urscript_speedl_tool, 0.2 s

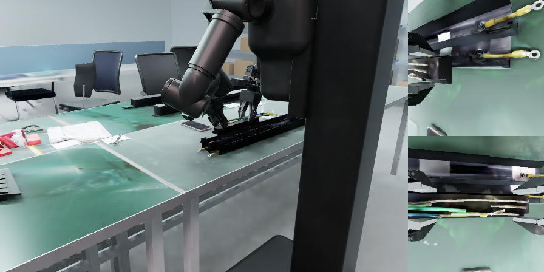R 188 383 1395, -18 97 -18, -68 1 74, 42. L 67 379 1284, 37 87 33, -68 1 73, 42. Camera 457, 0 32 95, 100 0 0

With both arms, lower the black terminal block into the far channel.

speedl(in_tool([-0.020, -0.026, -0.004, 0.00, 0.00, 0.00]), a=5) # right
rq_move(255) # right
speedl(in_tool([-0.016, -0.025, 0.009, 0.00, 0.00, 0.00]), a=5) # left
rq_move(255) # left
